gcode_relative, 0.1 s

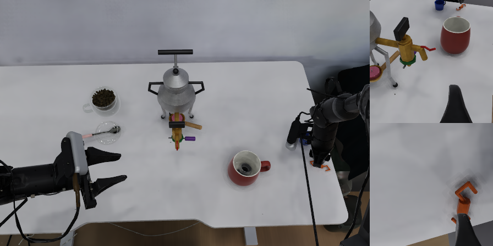R 320 -429 51, -13 -29 -95, 89 -45 1, 29. L 222 133 260, 28 -86 -42, -95 -31 0, 43. Camera -1 0 850, 49 -2 -87, -4 -100 1

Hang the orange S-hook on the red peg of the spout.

T1 G91 G1 X-0.6 Y-0.4 Z0.4 A-0.1 B0.1 C-0.1 S28.5
T2 G91 G1 X0.0 Y0.0 Z0.0 A0.0 B0.0 C0.0 S43.3
